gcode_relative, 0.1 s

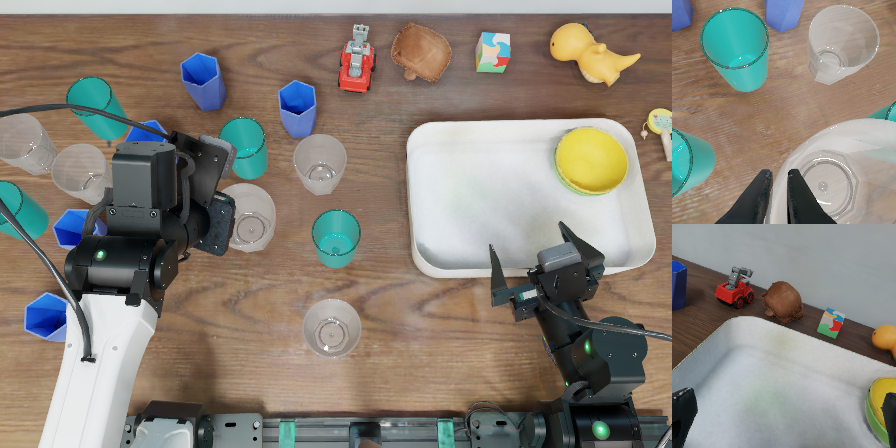R 248 -211 194, 96 22 -17, 26 -94 23, 92. L 301 197 215, 57 -24 -79, -33 -94 4, 9. Camera 35 51 906, 32 -1 -95, -1 -100 1

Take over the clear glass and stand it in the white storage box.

T1 G91 G1 X1.6 Y10.7 Z5.4 A-1.5 B0.7 C3.7 S92.0
T2 G91 G1 X3.0 Y-11.4 Z3.3 A0.9 B0.0 C-3.4 S0.0
